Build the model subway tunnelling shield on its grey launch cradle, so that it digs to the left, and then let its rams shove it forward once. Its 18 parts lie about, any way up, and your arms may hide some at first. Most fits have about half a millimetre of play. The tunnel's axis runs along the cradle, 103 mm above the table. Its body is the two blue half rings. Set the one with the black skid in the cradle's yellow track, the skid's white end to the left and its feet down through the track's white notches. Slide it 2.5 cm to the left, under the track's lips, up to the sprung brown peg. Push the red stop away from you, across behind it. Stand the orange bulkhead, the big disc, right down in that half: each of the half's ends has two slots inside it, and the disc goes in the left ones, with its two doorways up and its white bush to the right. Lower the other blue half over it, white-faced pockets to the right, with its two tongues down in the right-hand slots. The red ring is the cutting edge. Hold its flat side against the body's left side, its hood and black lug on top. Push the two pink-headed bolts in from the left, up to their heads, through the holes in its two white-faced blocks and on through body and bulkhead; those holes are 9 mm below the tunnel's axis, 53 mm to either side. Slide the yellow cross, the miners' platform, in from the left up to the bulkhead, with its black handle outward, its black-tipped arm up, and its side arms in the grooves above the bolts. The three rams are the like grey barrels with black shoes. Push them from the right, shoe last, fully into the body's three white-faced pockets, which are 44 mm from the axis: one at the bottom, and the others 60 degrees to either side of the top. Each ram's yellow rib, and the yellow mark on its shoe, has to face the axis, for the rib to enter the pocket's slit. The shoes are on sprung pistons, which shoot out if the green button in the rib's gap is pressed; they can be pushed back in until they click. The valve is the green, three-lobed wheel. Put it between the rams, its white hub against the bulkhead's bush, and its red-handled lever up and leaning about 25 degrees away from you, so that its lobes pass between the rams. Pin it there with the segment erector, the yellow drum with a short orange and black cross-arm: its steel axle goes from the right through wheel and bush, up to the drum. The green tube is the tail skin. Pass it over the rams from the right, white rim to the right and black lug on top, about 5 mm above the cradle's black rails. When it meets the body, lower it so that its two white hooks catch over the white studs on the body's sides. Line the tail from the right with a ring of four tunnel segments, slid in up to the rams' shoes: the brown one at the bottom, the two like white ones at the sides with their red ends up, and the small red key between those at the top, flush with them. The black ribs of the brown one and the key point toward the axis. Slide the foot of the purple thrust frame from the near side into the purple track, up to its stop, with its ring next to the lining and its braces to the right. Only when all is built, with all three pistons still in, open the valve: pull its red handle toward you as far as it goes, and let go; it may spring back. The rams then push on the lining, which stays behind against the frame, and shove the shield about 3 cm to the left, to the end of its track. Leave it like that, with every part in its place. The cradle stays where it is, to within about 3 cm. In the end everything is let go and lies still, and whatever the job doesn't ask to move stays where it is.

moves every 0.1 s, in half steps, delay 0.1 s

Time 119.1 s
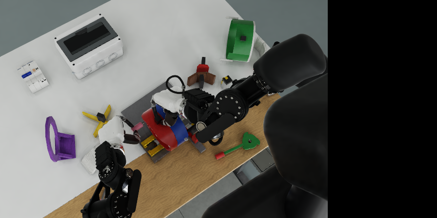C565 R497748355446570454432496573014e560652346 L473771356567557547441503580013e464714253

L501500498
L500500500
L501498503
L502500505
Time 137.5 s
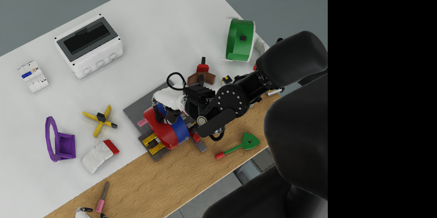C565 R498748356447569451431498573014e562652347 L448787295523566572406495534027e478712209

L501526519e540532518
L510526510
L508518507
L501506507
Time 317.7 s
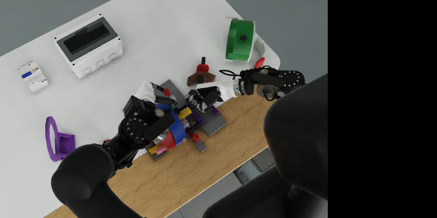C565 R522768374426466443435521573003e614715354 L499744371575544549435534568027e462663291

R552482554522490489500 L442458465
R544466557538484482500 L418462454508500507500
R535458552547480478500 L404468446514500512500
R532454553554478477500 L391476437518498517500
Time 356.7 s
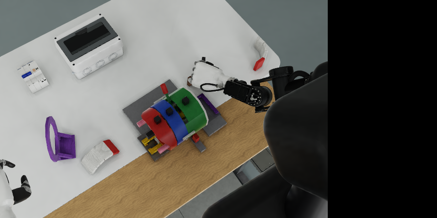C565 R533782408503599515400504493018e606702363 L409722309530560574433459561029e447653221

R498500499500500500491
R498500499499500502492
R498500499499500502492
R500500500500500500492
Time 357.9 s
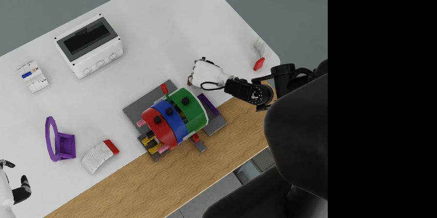C565 R533777406502599513400503493011e608699364 L409722309530560574433459561029e447653221

R508446493471526516492
R510456487463530521492
R512470484456530521492
R512480479452530521492
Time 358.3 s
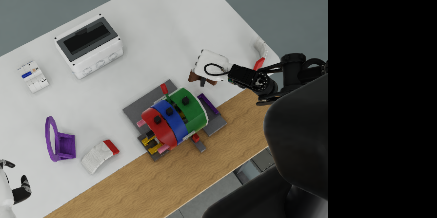C565 R534768403490599490401492513011e614694366 L409722309530560574433459561029e447653221

R513490477450528520492
R513498477449526522492
R513504477447526521492e529512489
R514506478446526518492
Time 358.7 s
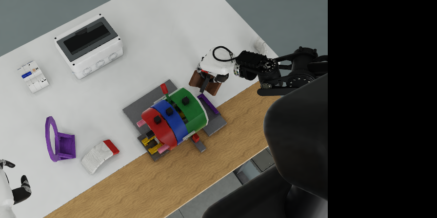C565 R536766398470586458408486536011e620693365 L409722309530560574433459561029e447653221

R514506476445524520492
R511506476447524521492
R511514481452526521492
R509520480453526522492
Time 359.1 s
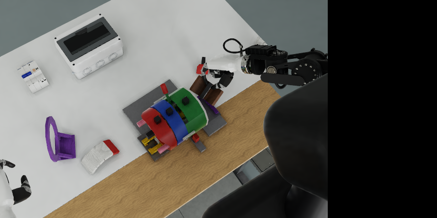C565 R537766392449558436418491557011e624696363 L409722309530560574433459561029e447653221

R510526483459524520492
R511528485464524519492
R510530487471522516492
R508530486473520515492
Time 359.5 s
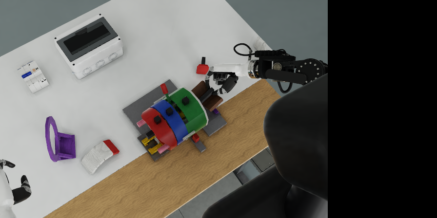C565 R538771389431530434430498572011e626701360 L409722309530560574433459561029e447653221

R496526482480516512492
R488524480486512508492
R487512486494506503492
R496506495
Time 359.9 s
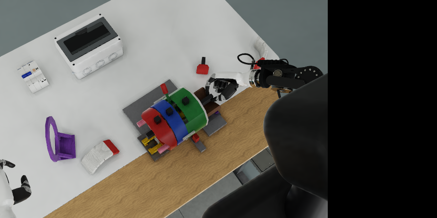C565 R537775385423517438438503578011e626706357 L409722309530560574433459561029e447653221

hold
hold
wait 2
R495500497
R489500491501500503492
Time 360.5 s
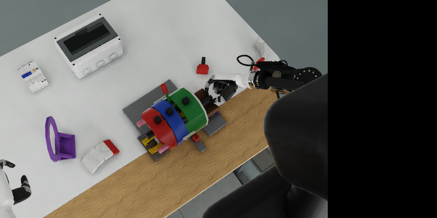C565 R537776385423516439438503579011e626707356 L409722309530560574433459561029e447653221

R485500487
R485502485501498503492
R489502487
R492502489
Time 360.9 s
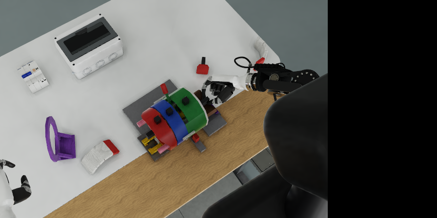C565 R534775383423515439438501579011e625708356 L409722309530560574433459561029e447653221

R493504492
R493504492
R493504492
R493502492
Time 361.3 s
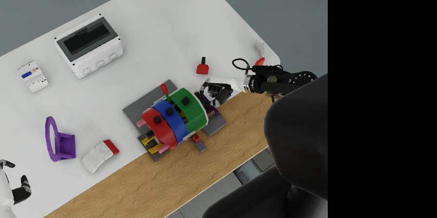C565 R533776382423515439438501578011e625708356 L409722309530560574433459561029e447653221

R495502493
R497502496
hold
hold
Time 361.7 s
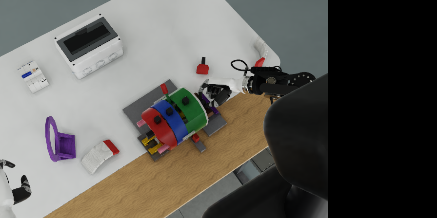C565 R532776381423515438438501578011e624709356 L409722309530560574433459561029e447653221

hold
R494502494
R488502489
R485502487
R485502487
R485502487502500501492
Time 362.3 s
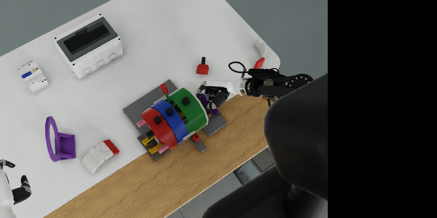C565 R530776379423515439438501578011e623710356 L409722309530560574433459561029e447653221

R483502486
R483502486
R483504486499498502492
R489502491
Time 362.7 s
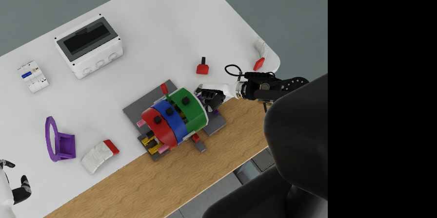C565 R526777377423515439438500578011e621711355 L409722309530560574433459561029e447653221

R497500496
hold
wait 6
R500500500500500500520
R499500502500500500520
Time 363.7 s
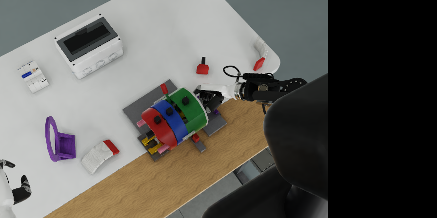C565 R526777376423515438437500578011e621711355 L409722309530560574433459561029e447653221

R499500502500500500513
R499500502500500500505
hold
hold
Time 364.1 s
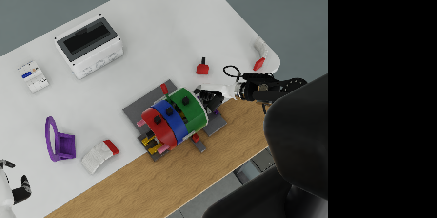C565 R526777377423515438437500578021e621711355 L409722309530560574433459561029e447653221

R509484509
R518468517
R533454532504500497500
R541446537506500497500
R560458557523494488500
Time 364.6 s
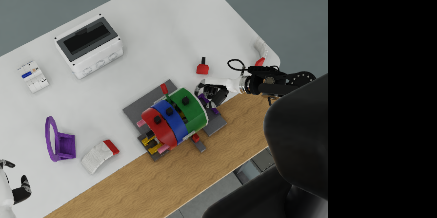C565 R530770380424516437437500577021e625707357 L409722309530560574433459561029e447653221

R577474571537490479500
R587488581546486471500
R591494583548482467500
R593494587545482465500
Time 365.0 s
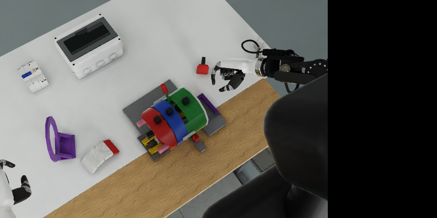C565 R545766393434544439429491570021e632697359 L409722309530560574433459561029e447653221

R599496590540486465500
R597496589541488468500
R598498587543488469500
R593500580541486468500
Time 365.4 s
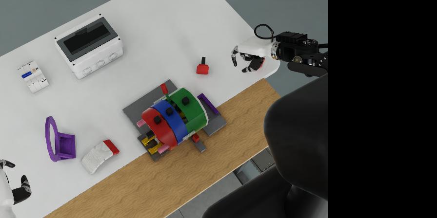C565 R564766411455575451419489558022e636689360 L409722309530560574433459561029e447653221

R589502575541486468500
R576502565536486468500
R567504556529488468500
R553508548525490473500
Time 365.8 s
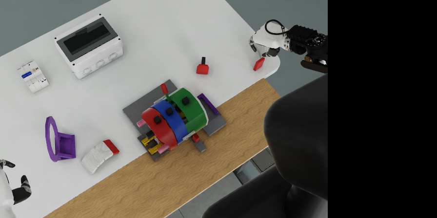C565 R581767425480594471411495546022e637687360 L409722309530560574433459561029e447653221

R547516543521492475500
R527530525512494484500
R512538511506498490500
R502526501
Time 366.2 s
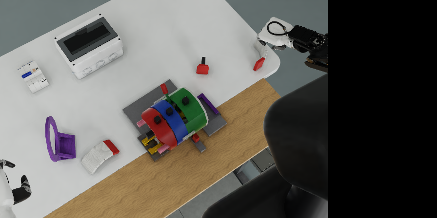C565 R589770432496598482409503541022e635688361 L409722309530560574433459561029e447653221

R501510498
hold
hold
R503514499502500501500
R501528498
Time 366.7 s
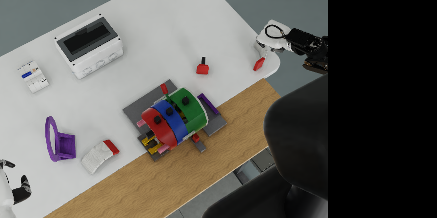C565 R589773432497599483409504541022e633690361 L409722309530560574433459561029e447653221

R501538494
R498536495
R498530495
R498524495
